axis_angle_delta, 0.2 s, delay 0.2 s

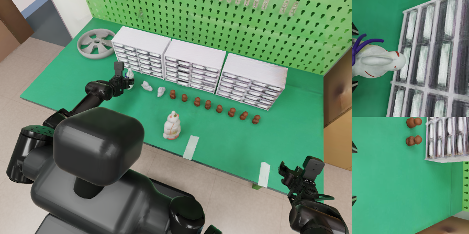R 395 -562 194, 76 2 -64, 3 -100 0, 53. L 644 387 53, 76 19 -62, 24 -97 0, 56. Camera -16 -218 1040, 46 20 -87, 39 -92 0

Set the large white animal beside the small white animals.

right rotation: -0.12 -0.93 -0.35 0.1; gripper: 5.4
left position: 0.0 0.0 0.0; gripper: 8.3
